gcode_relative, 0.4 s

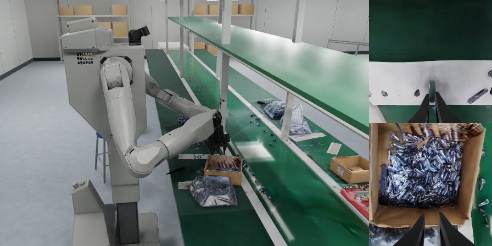R 512 -251 152, 25 16 -95, 96 -20 22, 16. L 525 25 21, 1 0 -100, -99 17 -1, 7. Camera 111 -1745 875, 13 93 -34, 99 -14 0

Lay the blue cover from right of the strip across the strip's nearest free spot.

T1 G91 G1 X0.0 Y0.0 Z0.0 A0.0 B0.0 C0.0 S15.5
T2 G91 G1 X-0.3 Y-0.6 Z0.4 A0.0 B0.0 C0.0 S1.8
